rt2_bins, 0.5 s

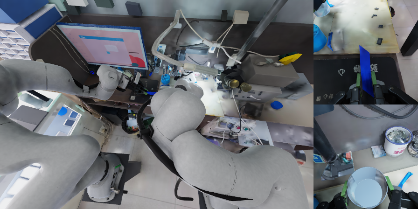R 678 -160 55, 80 -21 -56, -25 -97 0, 69. L 522 141 50, -2 -76 -64, -100 2 0, 22. Camera 64 3 724, 46 6 -88, 7 -100 -3

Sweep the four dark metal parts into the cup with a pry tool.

0 82 143 130 131 137 129 169 127 116 126 128 128 122 254
